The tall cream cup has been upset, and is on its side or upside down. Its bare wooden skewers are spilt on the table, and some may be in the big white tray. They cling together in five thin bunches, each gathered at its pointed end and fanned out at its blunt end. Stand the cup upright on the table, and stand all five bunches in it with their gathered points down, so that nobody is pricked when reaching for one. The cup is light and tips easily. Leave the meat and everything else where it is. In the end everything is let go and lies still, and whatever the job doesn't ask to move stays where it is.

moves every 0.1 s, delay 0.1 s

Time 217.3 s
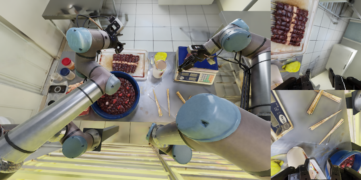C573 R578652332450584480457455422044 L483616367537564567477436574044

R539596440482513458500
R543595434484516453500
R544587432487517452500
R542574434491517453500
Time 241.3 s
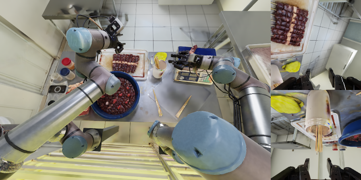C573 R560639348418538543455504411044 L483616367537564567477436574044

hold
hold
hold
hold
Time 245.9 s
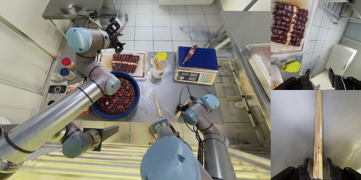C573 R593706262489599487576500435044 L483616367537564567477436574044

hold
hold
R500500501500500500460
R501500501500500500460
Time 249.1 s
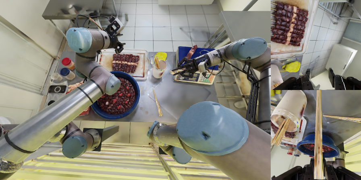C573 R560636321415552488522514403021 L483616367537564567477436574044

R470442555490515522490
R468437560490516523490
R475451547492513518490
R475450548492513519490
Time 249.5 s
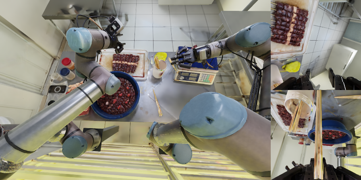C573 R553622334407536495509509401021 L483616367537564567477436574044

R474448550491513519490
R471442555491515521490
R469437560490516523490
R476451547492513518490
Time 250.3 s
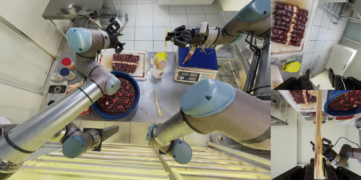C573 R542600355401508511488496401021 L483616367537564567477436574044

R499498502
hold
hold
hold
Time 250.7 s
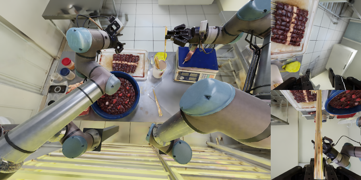C573 R542599356401508512487496401021 L483616367537564567477436574044

hold
R503513501
R508544505
R513585507
R516626506
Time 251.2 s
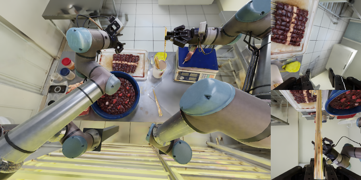C573 R542603356401508512487495401021 L483616367537564567477436574044

R513609504
R509622496
R505618490
R502603487
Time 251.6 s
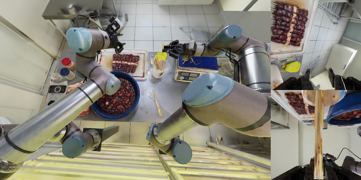C573 R546630358401508512487495401021 L483616367537564567477436574044

R501575489
R500547492
R500525495
R501512497
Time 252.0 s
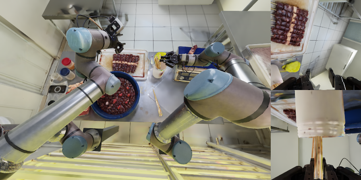C573 R546650355401508512487495401021 L483616367537564567477436574044

R501506498
R501503499
hold
hold
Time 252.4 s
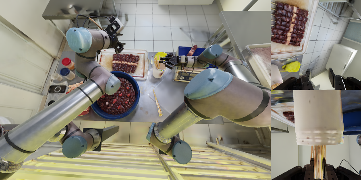C573 R546653354401508512487495401021 L483616367537564567477436574044

hold
R500498501
R500498501
R500498501
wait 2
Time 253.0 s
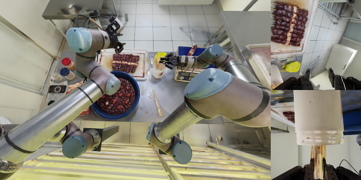C573 R546652354401508512487495401021 L483616367537564567477436574044

hold
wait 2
R500500500500500500514
R500500500500500500513
R502500499500500500513
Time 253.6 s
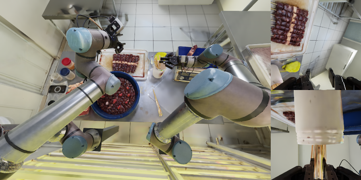C573 R546652355401508512487495401021 L483616367537564567477436574044

R503500499500500500513
R515485498500500500512
R527470496
R538451495500500500510
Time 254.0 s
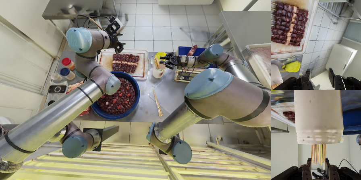C573 R547652354401508512487495401034 L483616367537564567477436574044

R544436495501500500510
R547425494505495498510
R536439495505495498510
R536436494508490495500
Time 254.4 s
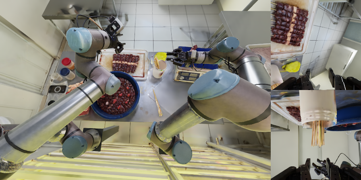C573 R557638354401508511488496401042 L483616367537564567477436574044

R536432493511487493500
R539425493513484491500
R532442494511487493500
R522459495508491495500
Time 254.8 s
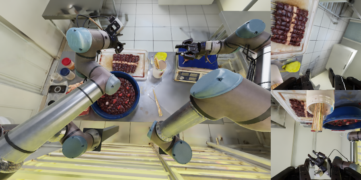C573 R565622352401512503498505400044 L483616367537564567477436574044

R513477496504495497500
R507489498502497499500
R504495499
R503498499
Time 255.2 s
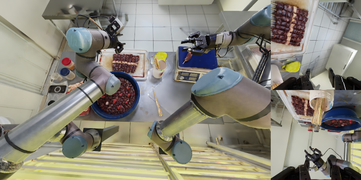C573 R569614351401516497504510401044 L483616367537564567477436574044

hold
hold
hold
hold
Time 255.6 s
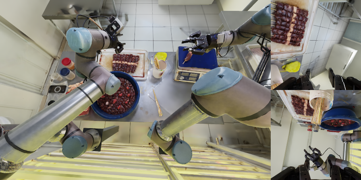C573 R570613351401516497505510401044 L483616367537564567477436574044

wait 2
R498502499
R494505495502498498500
R488510488505495497500
R480516478508490494500
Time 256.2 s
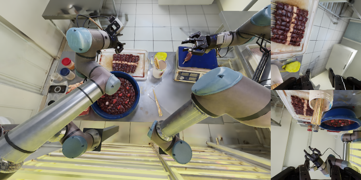C573 R570614351401516496505510401044 L483616367537564567477436574044

R472523468511485492500
R466531458514481490500
R462539449517477488500
R459547441520474486500
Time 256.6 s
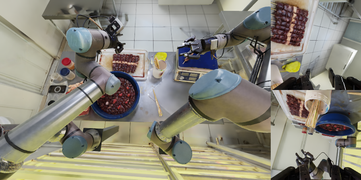C573 R564620344403522487517517403044 L483616367537564567477436574044

R459555433522471484500
R460563427524468483500
R463569423525466481500
R467575420526464480500
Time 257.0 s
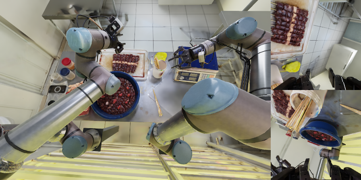C573 R554633329412537471541530414044 L483616367537564567477436574044

R472579418527463479500
R478582418527462479500
R484583419526461478500
R491582422526461478500
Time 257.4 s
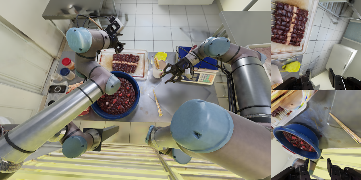C573 R546652309431559457570537439044 L483616367537564567477436574044

R497580425525462478500
R502576430524463478500
R506571435523465478500
R509565440522468479500
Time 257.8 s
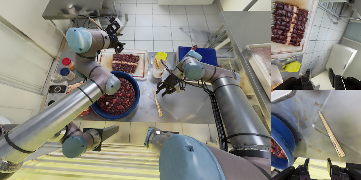C573 R545671291459579454591531472044 L483616367537564567477436574044

R512558446520470479500
R513551452519473481500
R514544457517476482500
R513537464515479484500
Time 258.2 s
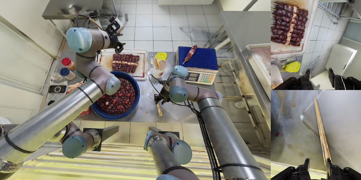C573 R547686277485591461599517501044 L483616367537564567477436574044

R512530470512483486500
R510523476510486489500
R508516483507490492500
R505509490505494495500
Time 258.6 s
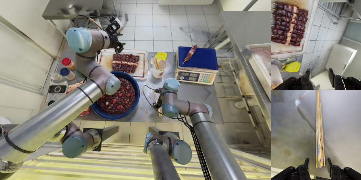C573 R550694269501595470598504517044 L483616367537564567477436574044

R503505495503496497500
R502502498
hold
hold
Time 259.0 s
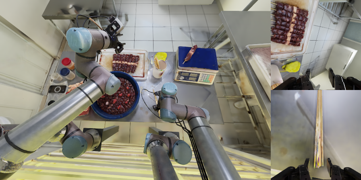C573 R551696267505596473598500521044 L483616367537564567477436574044

hold
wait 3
R500510501
R502528500
R503537498
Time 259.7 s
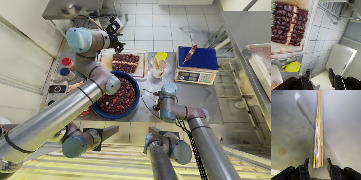C573 R551697267506596474598500522044 L483616367537564567477436574044

R503533498
R502524498
R501514498
R501507499
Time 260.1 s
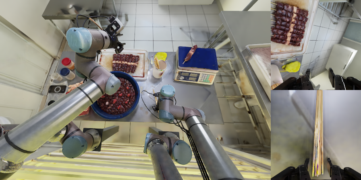C573 R551704267506596474598500522044 L483616367537564567477436574044

R501504499
R501502499
hold
hold
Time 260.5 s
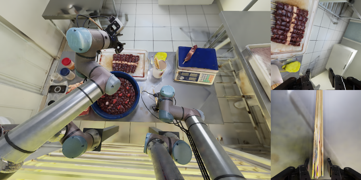C573 R552706267506596474598500522044 L483616367537564567477436574044

hold
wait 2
R499499501500499500460
R499499501500499500460
R499500501500499500460
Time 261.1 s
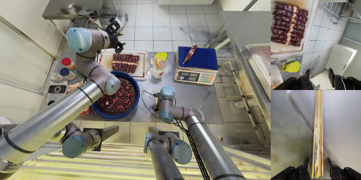C573 R552706267506596473598500521044 L483616367537564567477436574044

hold
R500500501500500500466
R500500501500500500474
R500484501500500500474
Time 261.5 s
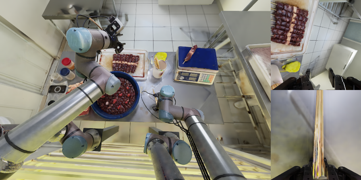C573 R552706267506596473598500522026 L483616367537564567477436574044

R500468500500500500474
R507454512496506504490
R515446524492512507490
R521442535488518510490
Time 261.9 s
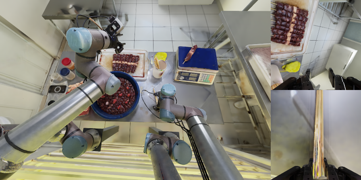C573 R552700268505596472598501521026 L483616367537564567477436574044

R526440542485521512490
R527440545484523514490
R527440547483524514490
R526440548483525515490
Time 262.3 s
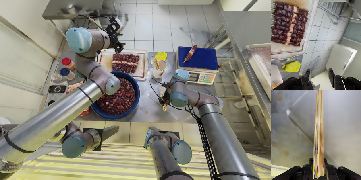C573 R558686277491592462599512505026 L483616367537564567477436574044

R525440548483525515490
R522441549483525515490
R520441549483525514490
R517442549483525514490
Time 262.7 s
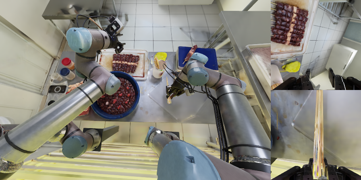C573 R563671289471584453596523482026 L483616367537564567477436574044

R514442549483525514490
R510443549483525514490
R507444549483525515490
R503444549482524515490
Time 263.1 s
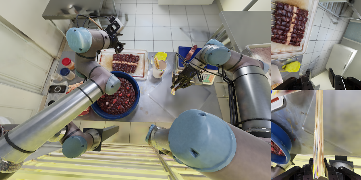C573 R567657301452572450587530460026 L483616367537564567477436574044

R500445549482524515490
R495445549482524515490
R492446549482525514490
R488446549483525514490
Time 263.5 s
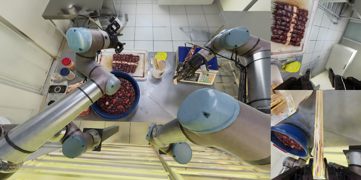C573 R567644313434558452572533439026 L483616367537564567477436574044

R485447549483525514490
R481448549483525514490
R478448549482525515490
R475449549482525515490
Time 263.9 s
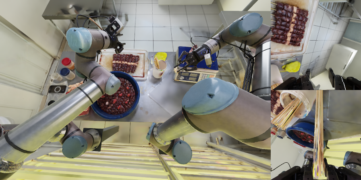C573 R563631324419543460554530422026 L483616367537564567477436574044

R473450549482524515490
R470450549482524514490
R467451549483524514490
R464451549483524514490
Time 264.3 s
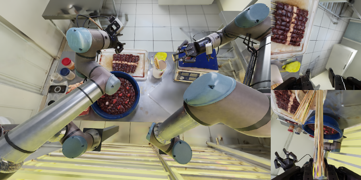C573 R557619336408527473534523409026 L483616367537564567477436574044

R463452548483525514490
R462452548482525514490
R461452548482525515490
R470464538482524515490
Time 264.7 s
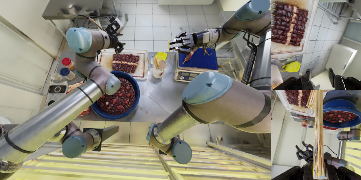C573 R548607348401513490512513402026 L483616367537564567477436574044

R480475527482524515490
R489486516487518511490
R495493507491513507490
R499496503495508504490
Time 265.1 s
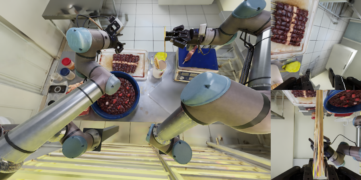C573 R542600355400500507493499400026 L483616367537564567477436574044

R500498501497504502490
hold
hold
hold
